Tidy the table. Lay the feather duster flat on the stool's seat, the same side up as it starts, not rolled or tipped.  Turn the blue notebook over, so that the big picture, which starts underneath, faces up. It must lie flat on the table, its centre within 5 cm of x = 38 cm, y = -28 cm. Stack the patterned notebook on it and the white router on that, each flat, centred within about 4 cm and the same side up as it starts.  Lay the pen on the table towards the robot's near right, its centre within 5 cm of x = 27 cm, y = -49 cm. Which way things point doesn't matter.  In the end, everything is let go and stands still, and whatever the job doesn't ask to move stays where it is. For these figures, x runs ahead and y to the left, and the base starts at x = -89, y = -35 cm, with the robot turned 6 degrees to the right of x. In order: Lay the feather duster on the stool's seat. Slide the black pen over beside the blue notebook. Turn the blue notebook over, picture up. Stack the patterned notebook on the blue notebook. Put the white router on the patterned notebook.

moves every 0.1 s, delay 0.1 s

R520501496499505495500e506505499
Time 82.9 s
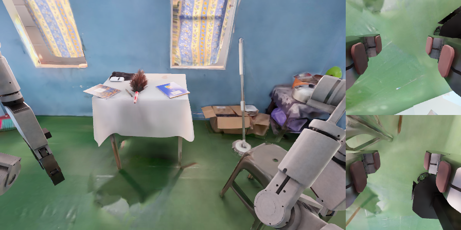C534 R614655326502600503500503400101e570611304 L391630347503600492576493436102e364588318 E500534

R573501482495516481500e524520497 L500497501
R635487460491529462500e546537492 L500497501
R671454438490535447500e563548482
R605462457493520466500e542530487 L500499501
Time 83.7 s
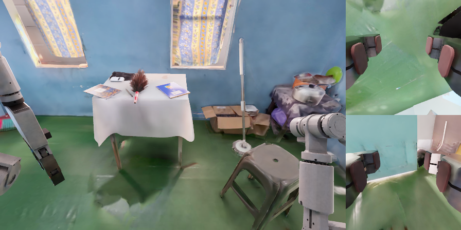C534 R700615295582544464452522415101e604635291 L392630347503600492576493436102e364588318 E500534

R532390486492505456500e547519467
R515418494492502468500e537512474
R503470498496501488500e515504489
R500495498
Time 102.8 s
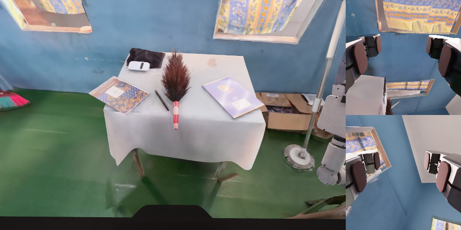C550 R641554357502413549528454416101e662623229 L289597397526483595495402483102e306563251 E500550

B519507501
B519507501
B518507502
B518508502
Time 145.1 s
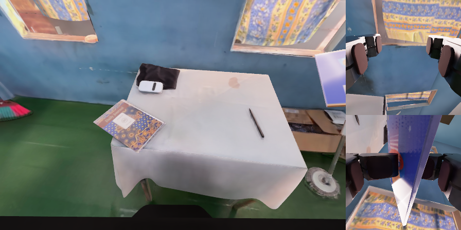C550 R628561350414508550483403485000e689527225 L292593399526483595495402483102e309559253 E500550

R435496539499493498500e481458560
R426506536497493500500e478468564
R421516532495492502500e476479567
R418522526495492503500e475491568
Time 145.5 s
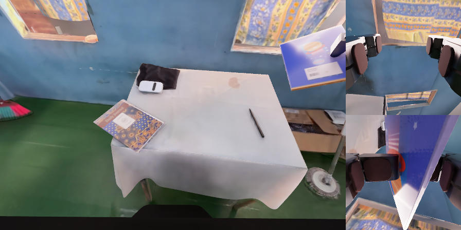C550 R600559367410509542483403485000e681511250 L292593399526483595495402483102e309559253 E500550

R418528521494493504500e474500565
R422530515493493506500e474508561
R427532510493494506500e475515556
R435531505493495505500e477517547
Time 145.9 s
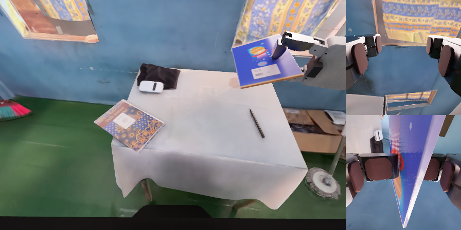C550 R567569376405506532491401491000e671511276 L291593399526483595495402483102e309559253 E500550

R443526500493496505500e480517539
R454522499494497505500e483517530
R467516498496498504500e488514522
R481510498498499502500e493508512
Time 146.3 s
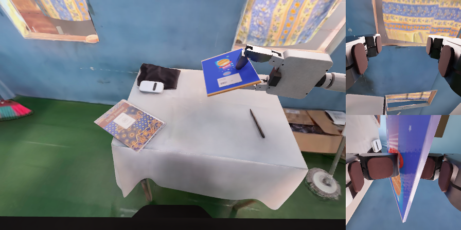C550 R546579377404501527499400500000e664518290 L291593399526483595495402483102e309559253 E500550

R493505498e497503504
hold
hold
hold
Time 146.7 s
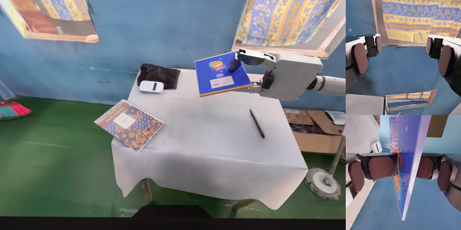C550 R543580376404500527500400501000e662519293 L291593399526483595495402483102e309559253 E500550

hold
hold
hold
hold
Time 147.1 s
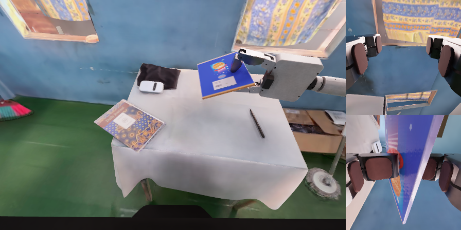C550 R543580376404501527500400501000e662519293 L291593399526483595495402483102e309559253 E500550

R500500500478500506500
R500500500456500511500
R500501500451499512500
R500500500452499513500
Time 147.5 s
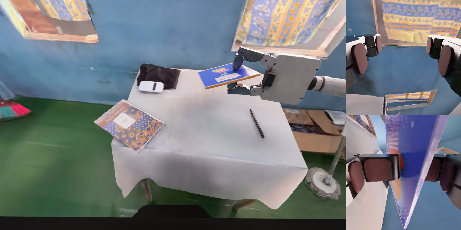C550 R543580376404500526511410543000e660518295 L291593399526483595495402483102e309559253 E500550

R500502500452500513500
R500502500452500512500
R500501500451500512500
R499501500451500512500
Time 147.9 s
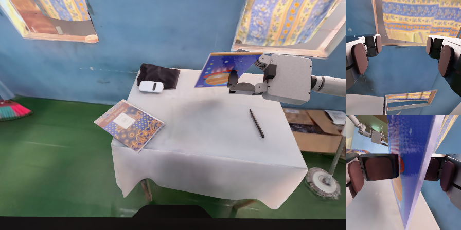C550 R543580376404500526525468591000e655516298 L291593399526483595495402483102e309559253 E500550

R500501499452500513500
R500501499452500513500
R500502500452499512500
R499500500452499513500
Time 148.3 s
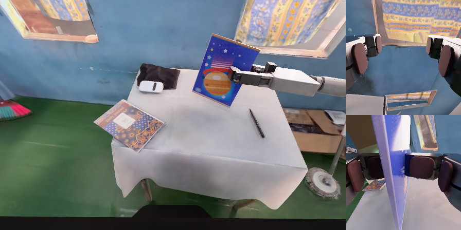C550 R543580376404500526523544587000e651514300 L291593399526483595495402483102e309559253 E500550

R500501500452500512500
R500501500451500512500
R500501499452500513500
R500501499452500513500
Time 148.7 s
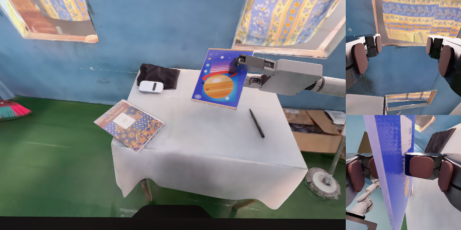C550 R543580377404500526509594532000e647512302 L291593399526483595495402483102e309559253 E500550

R499507500472500503500
R497513500492500492500
R497512501497500490500
R498507500499500494500
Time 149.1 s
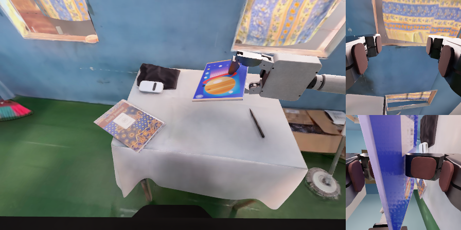C550 R542584377404508527507600497000e643508302 L291593399526483595495402483102e309559253 E500550

R498508500499500494500
R498512500497500491500
R498513501497500490500
R498508500499499494500
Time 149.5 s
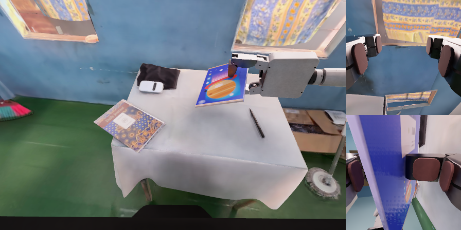C550 R541588377406520526519598493000e638501300 L291593399526483595495402483102e309559253 E500550

R498508500499499493500
R498512501497500491500
R498512501497500490500
R498508499499500493500
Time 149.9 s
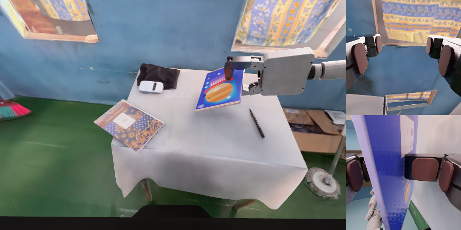C550 R541593377409532525530595490000e631495299 L291593399526483595495402483102e309559253 E500550

R498508500499500493500
R497511500498500492500
R497513500498500490500
R498508500498500493500
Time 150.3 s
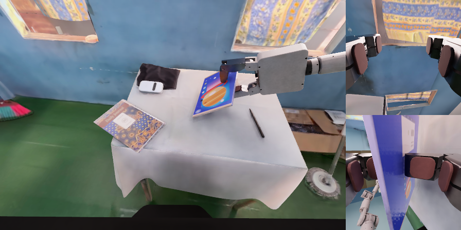C550 R540598378413543524541590488000e623490298 L291593399526483595495402483102e309559253 E500550

R498508500498499493500
R498512501498500491500
R497513501498500490500
R497508500498500494500
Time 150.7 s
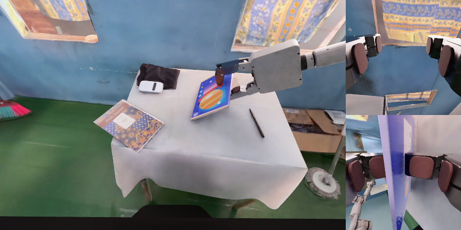C550 R539602378419554522552584485000e614486296 L291593399526483595495402483102e309559253 E500550

R499503499500499498540e485500502
R500501499500500500540e491501502
R501502500500500499540
R500500500500500500540
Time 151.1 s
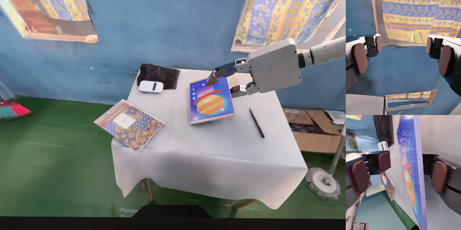C550 R539603378421557522555582484048e608485296 L291593399526483595495402483102e309559253 E500550

R500500500500500500540
R500500500500500500528
R500500500500500500512
hold
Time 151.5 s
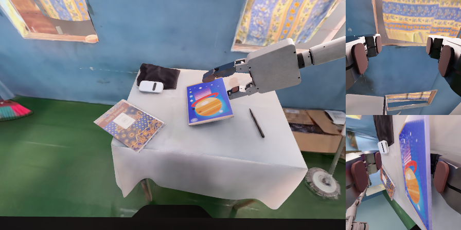C550 R539604377421557522555582484100e608485296 L291593399526483595495402483102e309559253 E500550

hold
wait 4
R506500499
R512500497
R514500497
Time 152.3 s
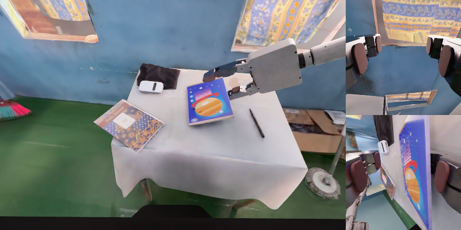C550 R540603377421557521555582484101e609485296 L291593399526483595495402483102e309559253 E500550

R513500497
R514500497
R514500497e500501501
R514500497e499501502
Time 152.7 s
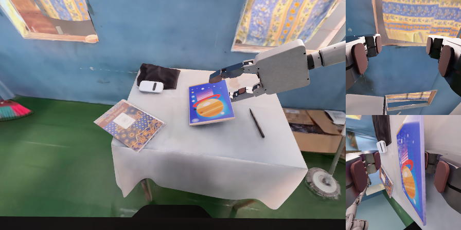C550 R546603376421557522555582484101e612485296 L291593399526483595495402483102e309559253 E500550

R515501497
R514500497
R514500497
R514500497
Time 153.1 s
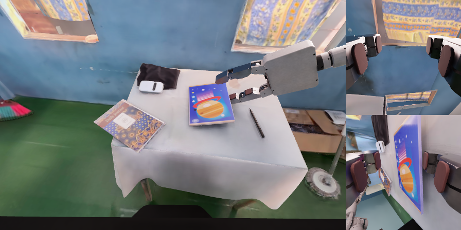C550 R552603374421557522555582484101e613485296 L291593399526483595495402483102e309559253 E500550

R514500497
R514500496
R513500497e501501502
R511500497e499502502
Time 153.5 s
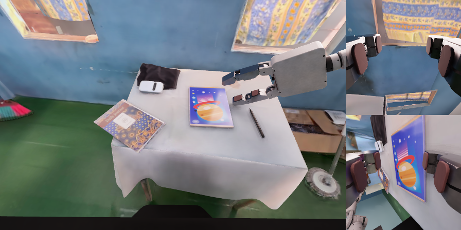C550 R558603372421557522555582484101e616485296 L291593399526483595495402483102e309559253 E500550

R511501497
R510500498
R508495499
R506489499
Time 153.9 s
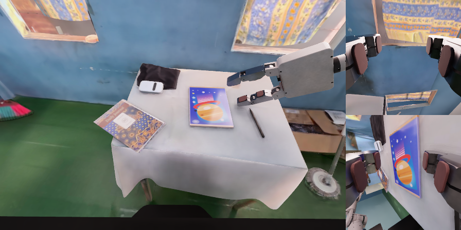C550 R561603371421557521555582484101e617486296 L291593399526483595495402483102e309559253 E500550

R505487499
R505487499
R505486499
R504488500e494497498
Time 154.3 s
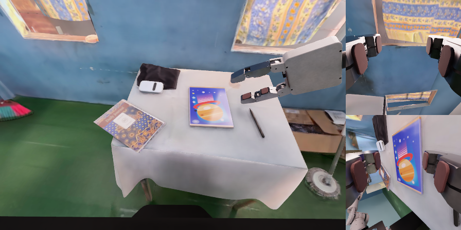C550 R564598371421557521555582484101e617484294 L291593399526483595495402483102e309559253 E500550

R502494500e494499501
hold
hold
hold
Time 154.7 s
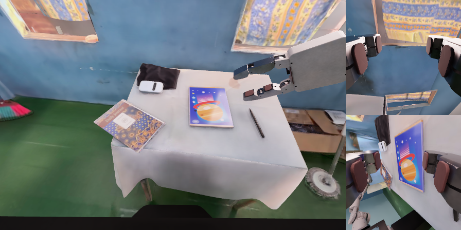C550 R565595371421557522555582484101e616483293 L291593399526483595495402483102e309559253 E500550

B498496496
B496491492
B494487489
B492484488
B491483486
B491482486
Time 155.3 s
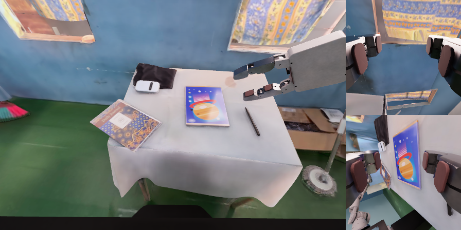C550 R564601370421557522555582485101e616489292 L291599397526483595495402483102e309565251 E500550

B491482485
B491482485
B491482485
B491482485
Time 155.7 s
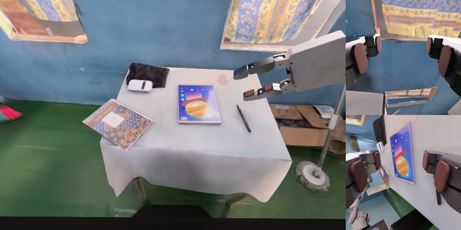C550 R567601369421557522555582484101e617489291 L294599399527483595495402483102e310565254 E500550

B491482485
B491482485
B492482485
B492482485
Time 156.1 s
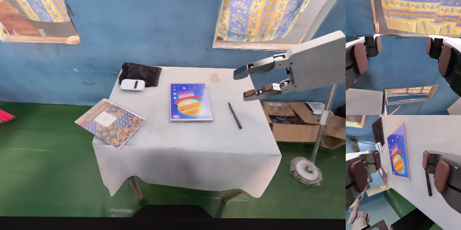C550 R566603371421557522555582484101e617491293 L293601400526483595495402483102e309567255 E500550

B492482485
B491482485
B491482485
B491482485
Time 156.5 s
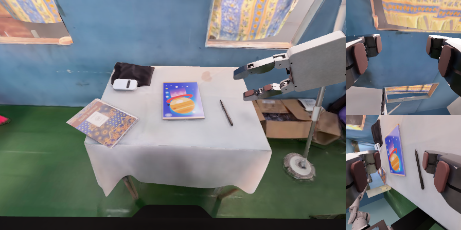C551 R566603366421557522555582484101e617490287 L293601396527483595495402483102e309566250 E500550

B491482485
B491482485
B491482485
B491482485
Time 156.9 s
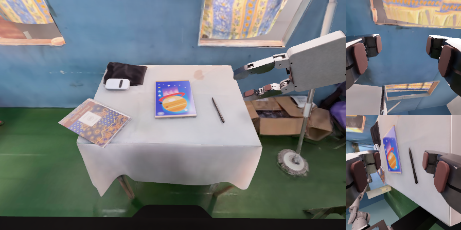C549 R566599370421557522555582484101e617487292 L293597399526483595495402483102e310563254 E500550

B491482485
B491482485
B491482485
B492482486
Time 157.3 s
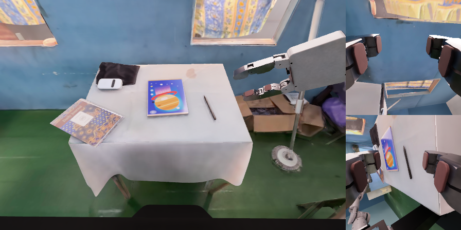C550 R567600370421557522555582484101e618487292 L294598399526483595495402483102e310563253 E500550

B492482486
B492482485
B491482485
B491482485
